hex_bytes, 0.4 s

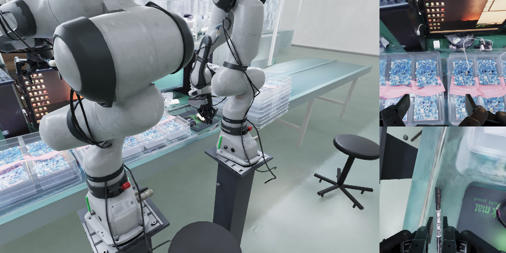R 121 593 1146, 19 97 -16, -78 25 57, 19. L -521 237 778, -31 87 39, 79 0 61, 89. Camera 647, 0 48 88, 100 -1 0

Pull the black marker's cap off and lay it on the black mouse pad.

7B37D489C77F7F77EDC8A800800800800800800000
